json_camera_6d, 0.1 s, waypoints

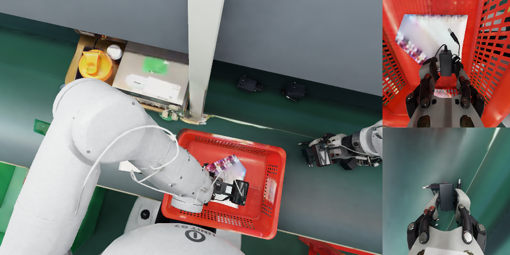R 426 81 856, -46 23 86, -17 -97 17, 30. L 71 205 826, 30 24 92, -23 96 -17, 39. Camera 897, 0 -18 -98
{"right": {"position": [0.426, 0.081, 0.856], "rotation": [-0.870, 0.067, -0.489, -0.168, -0.971, 0.167], "gripper": 0.030}, "left": {"position": [0.071, 0.205, 0.826], "rotation": [0.926, 0.156, -0.343, -0.226, 0.959, -0.173], "gripper": 0.039}}

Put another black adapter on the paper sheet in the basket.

{"right": {"position": [0.375, 0.091, 0.771], "rotation": [-0.870, 0.064, -0.488, -0.165, -0.972, 0.167], "gripper": 0.009}, "left": {"position": [0.013, 0.164, 0.762], "rotation": [0.993, 0.022, -0.119, -0.043, 0.982, -0.182], "gripper": 0.038}}
